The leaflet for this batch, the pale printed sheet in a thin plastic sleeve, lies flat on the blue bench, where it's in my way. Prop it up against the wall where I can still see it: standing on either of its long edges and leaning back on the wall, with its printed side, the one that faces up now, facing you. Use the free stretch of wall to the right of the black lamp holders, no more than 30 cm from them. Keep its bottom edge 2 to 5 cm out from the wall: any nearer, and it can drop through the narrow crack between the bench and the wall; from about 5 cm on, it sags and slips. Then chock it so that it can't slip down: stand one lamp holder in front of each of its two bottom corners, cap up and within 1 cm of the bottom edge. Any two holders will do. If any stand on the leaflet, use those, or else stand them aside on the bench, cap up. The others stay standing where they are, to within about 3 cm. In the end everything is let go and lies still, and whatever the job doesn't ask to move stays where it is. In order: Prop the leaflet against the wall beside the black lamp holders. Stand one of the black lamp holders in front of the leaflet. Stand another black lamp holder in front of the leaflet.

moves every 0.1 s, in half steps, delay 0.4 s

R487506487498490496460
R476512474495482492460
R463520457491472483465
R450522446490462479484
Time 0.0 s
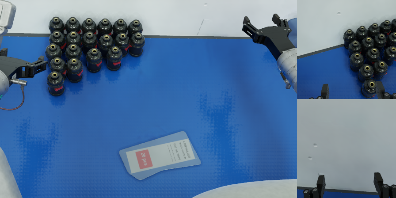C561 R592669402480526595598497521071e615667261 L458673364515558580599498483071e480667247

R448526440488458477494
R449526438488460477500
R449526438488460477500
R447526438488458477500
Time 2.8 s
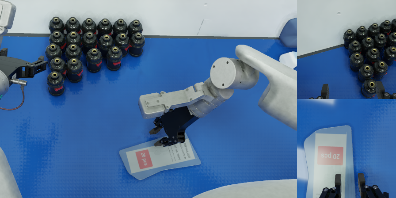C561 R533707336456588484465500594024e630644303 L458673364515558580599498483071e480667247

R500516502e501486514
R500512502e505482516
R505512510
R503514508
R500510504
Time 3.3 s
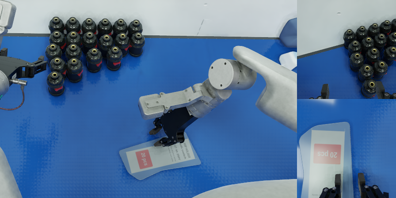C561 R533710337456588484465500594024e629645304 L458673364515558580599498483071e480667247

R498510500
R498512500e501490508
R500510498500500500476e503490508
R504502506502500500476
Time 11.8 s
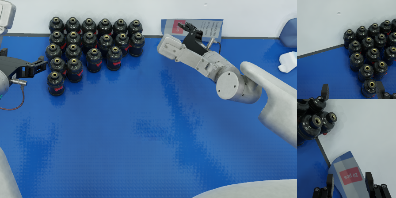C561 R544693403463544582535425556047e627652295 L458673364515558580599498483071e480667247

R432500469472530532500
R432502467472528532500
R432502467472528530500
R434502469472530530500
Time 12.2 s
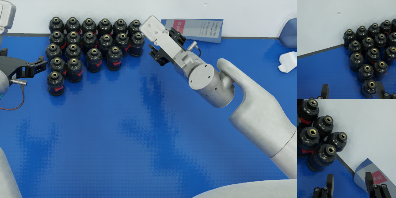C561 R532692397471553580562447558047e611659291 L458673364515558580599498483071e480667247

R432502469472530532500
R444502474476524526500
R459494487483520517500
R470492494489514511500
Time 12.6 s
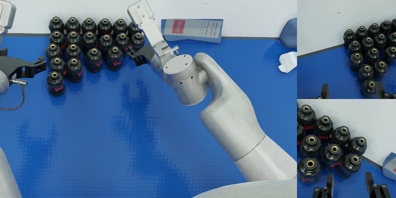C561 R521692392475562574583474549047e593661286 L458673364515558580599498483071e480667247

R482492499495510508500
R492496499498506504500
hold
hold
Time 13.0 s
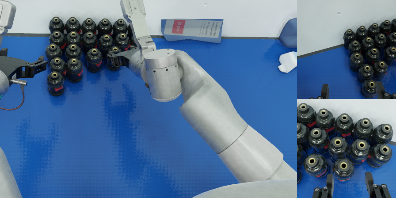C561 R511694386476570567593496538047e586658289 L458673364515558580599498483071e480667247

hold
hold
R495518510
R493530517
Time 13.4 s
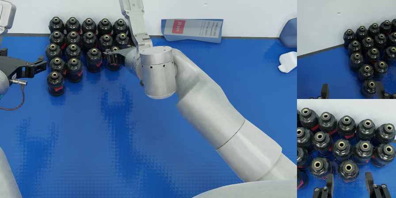C561 R508693386476571566594500533047e585656292 L458673364515558580599498483071e480667247

R495528516
R495520514e512484529
R495518512e514484531
R507514519
R503512512
R499510508
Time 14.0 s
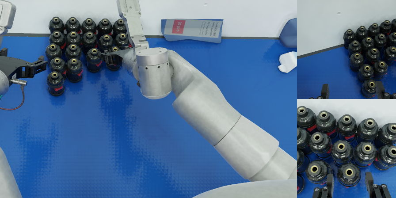C561 R507698388476571566594501533047e585655295 L458673364515558580599498483071e480667247

R497510508e506486521
R495510508e508484523
R505508514
R504506506502500498480
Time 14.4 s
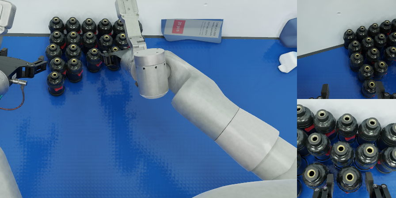C561 R507701391476571566594500533047e587653299 L458673364515558580599498483071e480667247

R500502500500498498480
R500500500500498500487
R500500500500500500492
R500500500500500500492
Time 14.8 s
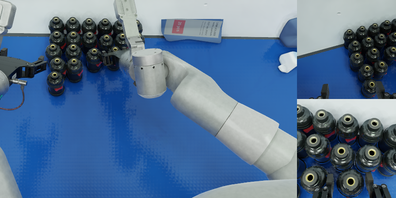C561 R506703392476571567594500533043e587651302 L458673364515558580599498483071e480667247

R500500500500500500492
hold
hold
hold
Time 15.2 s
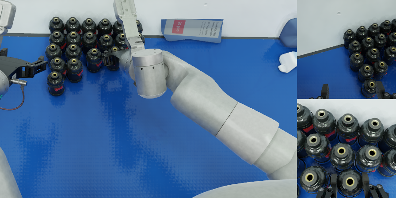C561 R506703392476571566594500534035e587650302 L458673364515558580599498483071e480667247

hold
R521488492
R539476483
R577484492
R600494500
R615502515e599506495
R611504520e594498499
R612500527
R610500524
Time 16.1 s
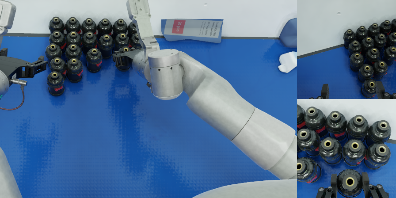C561 R516699390476571566594500534035e597654300 L458673364515558580599498483071e480667247

R612502525
R612502525
R612500525
R613500523
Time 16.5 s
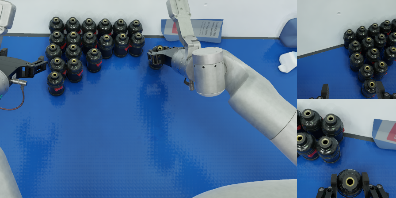C561 R537699394476571566594500534035e615653299 L458673364515558580599498483071e480667247

R612500525e560482480
R610500524e554482480
R595504523
R582506526
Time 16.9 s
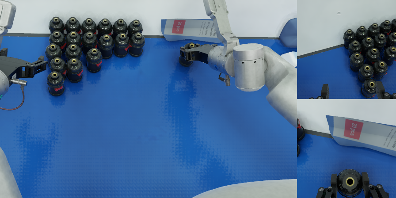C561 R558700398475571566594500534035e630650297 L458673364515558580599498483071e480667247

R548504530
R522504532
R501502518
R498498506
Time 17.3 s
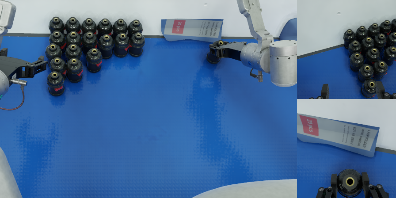C561 R576700402475571566594500534035e639647294 L458673364515558580599498483071e480667247

hold
hold
hold
R499500510
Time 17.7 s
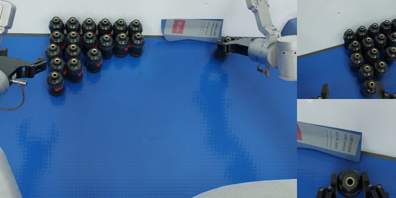C561 R582701407476571566594500534035e640645296 L458673364515558580599498483071e480667247

R499502518
R497502518
R497502516
R497502516
R497502516
R497500512
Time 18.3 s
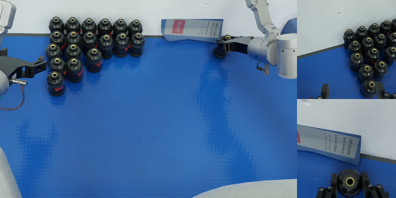C561 R582702409476571566594500534035e639644297 L458673364515558580599498483071e480667247

R497502508
R500504506
R500504502500500500518
R500502502500500500518
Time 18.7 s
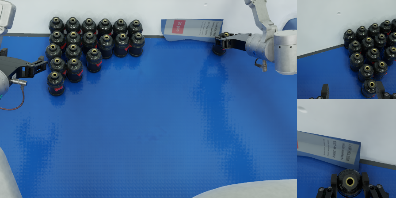C561 R581702412476571566594500534035e637644299 L458673364515558580599498483071e480667247

R500500500500500500513
hold
hold
hold
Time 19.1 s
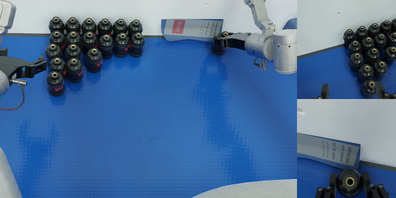C561 R581703413476571566594500534044e636644300 L458673364515558580599498483071e480667247

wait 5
R505474486
R510448471
R474446468502488500494
R434458469502476500494
R398478476500468500500
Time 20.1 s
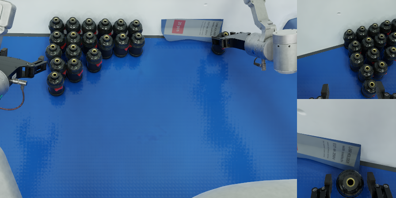C561 R581702412476571566594500534052e637644299 L458673364515558580599498483071e480667247

R382490489500466500500
R374498493500464500500
R376496495502464500500
R378494495502466500500e441490542
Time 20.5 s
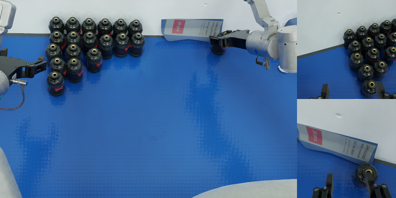C561 R573693406469571563590500544047e639642299 L458673364515558580599498483071e480667247

R380496493502466500500e433488541
R394496492500470502500
R414496498500476500500
R442496502502484500500
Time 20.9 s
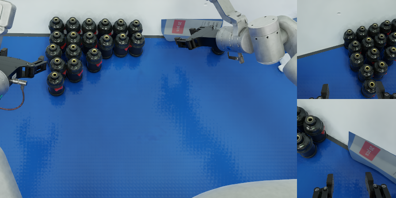C561 R551694403455571554577500563047e632640306 L458673364515558580599498483071e480667247

R458496501502488500500
R482498501
R494496504
hold
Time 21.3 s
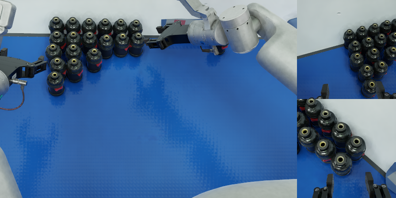C561 R529694401444571543561500579047e620637314 L458673364515558580599498483071e480667247

hold
hold
hold
R494516506
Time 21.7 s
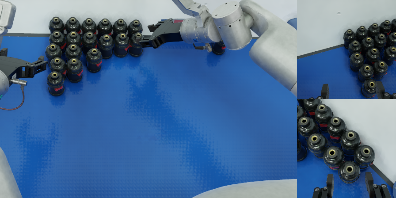C561 R525693401442570541558500582047e617636315 L458673364515558580599498483071e480667247

R487530509
R487530507
R489524507
R491520507
R492516505
R492512503
R494510504
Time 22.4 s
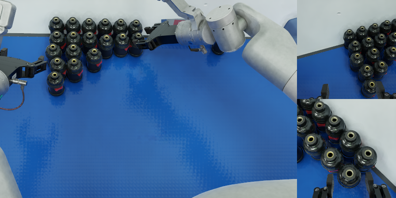C561 R523698403442570541558500582047e613636316 L458673364515558580599498483071e480667247

R494510504
R494512504
R494510504
R498506502498502500481
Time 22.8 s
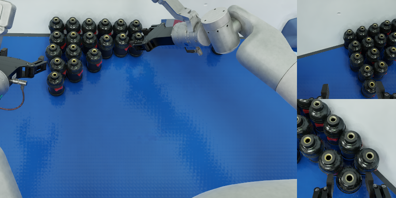C561 R522701404442570541558500582046e610637316 L458673364515558580599498483071e480667247

R500502500498502500481
R500500500500500500488
R500500502500500500492
R500500502500500500492
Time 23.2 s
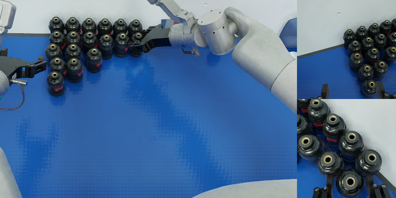C561 R520703405442571541558500582043e608637317 L458673364515558580599498483071e480667247

R500500500500500500492
hold
hold
hold
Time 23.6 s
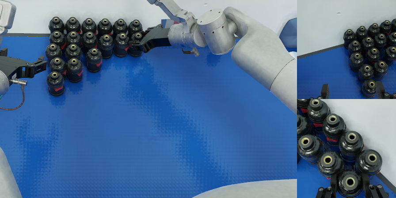C561 R520703405442571541558500581036e608637317 L458673364515558580599498483071e480667247

hold
R524488496
R549476492
R587482491500510500490
R607492488500518500490
R589504489498534500490
R563506495498548500490
R527508492498542502490
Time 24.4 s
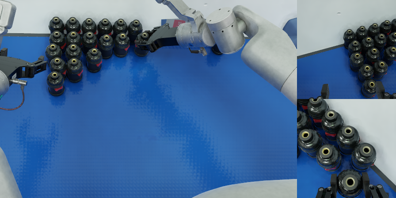C561 R524701403442571540557500582036e613637316 L458673364515558580599498483071e480667247

R516510497498536502490
R501510508500524502490
R493510514498514502490e466518493
R499506512498508500490e476510498
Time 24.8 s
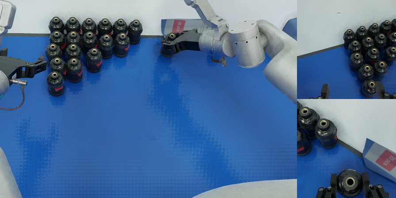C561 R543699403456571555578499563036e624643307 L458673364515558580599498483071e480667247

R498504504
hold
hold
hold
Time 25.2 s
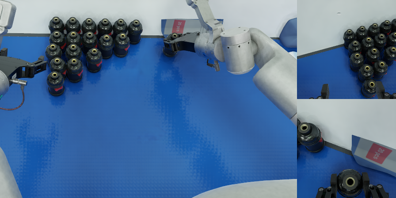C561 R544701405465571561587500550036e620648304 L458673364515558580599498483071e480667247

hold
R501502508
R501506514
R499504516
R497502516
R497502516
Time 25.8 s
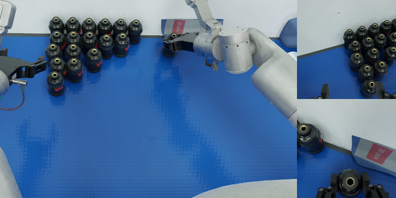C561 R544701406466571561587500549036e618649304 L458673364515558580599498483071e480667247

R499502514
R499504508
R498504506
R496502504502498500517
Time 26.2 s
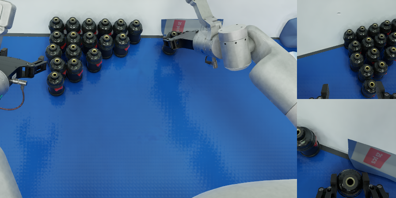C561 R545703409466571561587500549036e617648306 L458673364515558580599498483071e480667247

R498500500500498500517
R500500500500500500513
hold
hold
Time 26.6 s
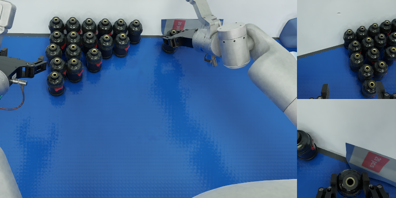C561 R544703410466571562587500549037e616647307 L458673364515558580599498483071e480667247

hold
hold
hold
hold
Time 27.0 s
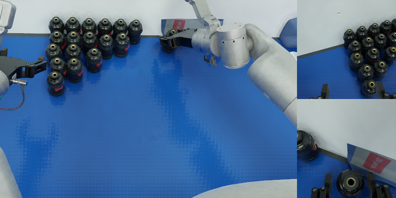C561 R544703410465571562587500549052e617647306 L458673364515558580599498483071e480667247

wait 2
R507478488
R514456477
R527440456504508502500
R539436439506516502500
R542456423508526505500
R544468421510534505500
R534486424508528507500
R523486436506522506500
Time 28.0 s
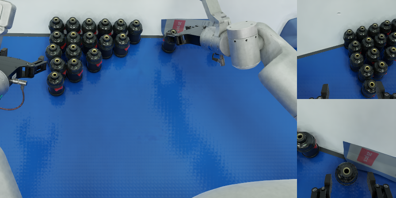C561 R548693405468569565590499545052e621650301 L458673364515558580599498483071e480667247

R519490455504518504500
R508492469504512504500
R503498484
R498500494
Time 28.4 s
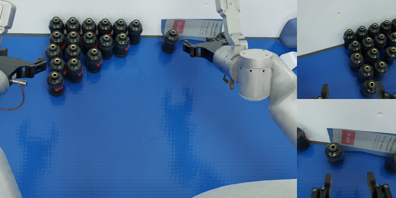C561 R558686392482564575597499524052e624659286 L458673364515558580599498483071e480667247

hold
hold
hold
hold
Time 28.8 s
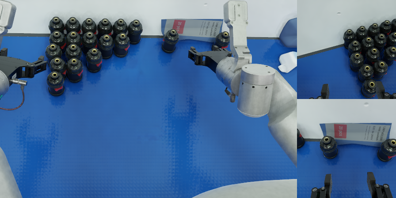C561 R560684386487562577599500517052e623662280 L458673364515558580599498483071e480667247

hold
hold
hold
hold
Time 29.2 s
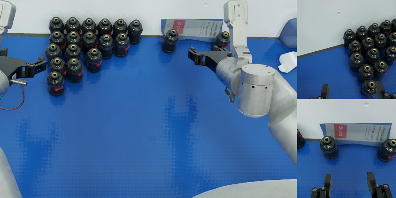C561 R560684386487562578599500517052e623662280 L458673364515558580599498483071e480667247

hold
hold
hold
hold
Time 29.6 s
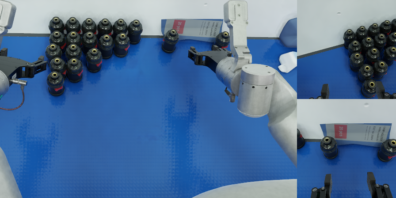C561 R560684386487562578599500517052e623662279 L458673364515558580599498483071e480667247

done
